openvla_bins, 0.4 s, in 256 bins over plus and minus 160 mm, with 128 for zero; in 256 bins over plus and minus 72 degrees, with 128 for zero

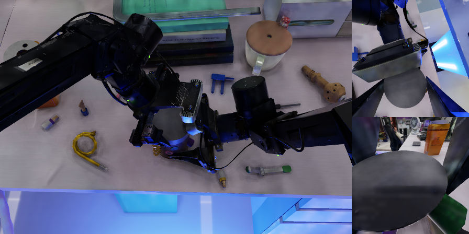R -4 47 722, -94 20 28, -4 -88 48, 72. L -9 14 661, 49 52 70, -25 85 -46, 74. Camera 682, -1 -48 -88

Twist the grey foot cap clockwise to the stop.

128 128 128 129 128 128 89 128 128 128 128 126 127 255
